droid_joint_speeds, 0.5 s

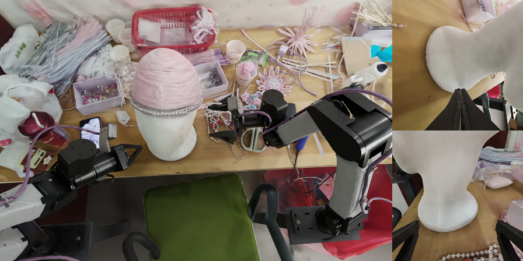R joints 25 126 44 68 -61 -9, 314 -90 76, 5 99 -12, 100 -5 -6, 90. L joints -43 78 21 23 9 -56, 232 143 89, 48 -68 -55, -10 -67 73, 0. Camera 48 -8 727, 34 -4 -94, -7 -100 2

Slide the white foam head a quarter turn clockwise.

[0.01, 0.04, 0.00, 0.06, -0.01, 0.02, 0.00, -0.01, 0.06, -0.01, 0.09, -0.01, -0.03, 1.00]
